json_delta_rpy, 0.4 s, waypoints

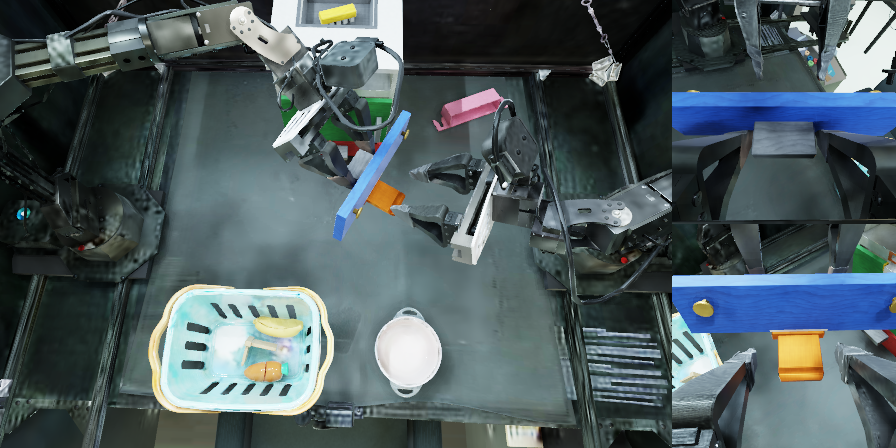R -27 -80 304, 35 86 -37, 88 -44 -19, 56. L 11 -17 300, -47 -64 -60, -87 44 22, 50. Camera -244 3 777, 34 2 -94, 3 -100 -1

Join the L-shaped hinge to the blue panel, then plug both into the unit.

{"right": {"position": {"x": -7.2, "y": -16.7, "z": -9.3}, "rotation": {"roll": -1.9, "pitch": 0.1, "yaw": 0.0}}, "left": {"position": {"x": 0.0, "y": 0.0, "z": -0.1}, "grip": 0.12}}
